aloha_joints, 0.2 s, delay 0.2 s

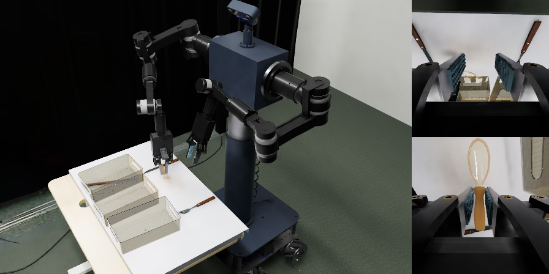R joints -15 81 -67 77 82 -12, 448 -96 74, 0 0 -100, 95 -32 0, 17. L joints 11 97 -89 123 -92 -92, 340 -15 146, 38 -2 -93, 6 100 0, 45. Torso joints 189. Base. Camera 1211 1196 1280, -51 -65 -56, -79 62 0
[0.185, 1.700, -1.560, 2.141, -1.610, -1.611, 0.54, -0.260, 1.407, -1.177, 1.344, 1.432, -0.216, 0.20, 0.189, 0.000, 0.000, 0.000]

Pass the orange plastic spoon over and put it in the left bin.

[0.185, 1.700, -1.560, 2.141, -1.610, -1.611, 0.54, -0.217, 1.466, -1.154, 1.372, 1.459, 0.276, 0.00, 0.189, 0.000, 0.000, 0.000]
